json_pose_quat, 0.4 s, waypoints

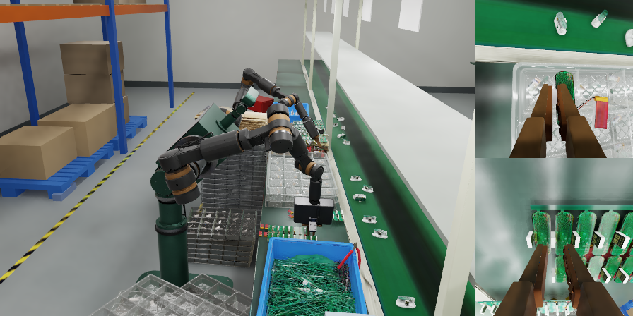R 601 -166 44, -1 21 -98, -100 -2 0, 12. L 657 521 172, 51 -13 -85, 3 -98 17, 3. Base. Camera 511 -1615 865, -12 93 -34, 99 13 0
{"right": {"position": [0.601, -0.166, 0.044], "rotation": [0.073, -0.709, 0.697, 0.078], "gripper": 0.012}, "left": {"position": [0.657, 0.521, 0.172], "rotation": [0.079, 0.961, 0.039, 0.261], "gripper": 0.003}, "base": [0.000, 0.000, 0.000]}

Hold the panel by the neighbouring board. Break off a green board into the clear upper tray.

{"right": {"position": [0.601, -0.167, 0.044], "rotation": [0.073, -0.708, 0.698, 0.078], "gripper": 0.011}, "left": {"position": [0.659, 0.527, 0.173], "rotation": [0.081, 0.960, 0.048, 0.263], "gripper": 0.000}}
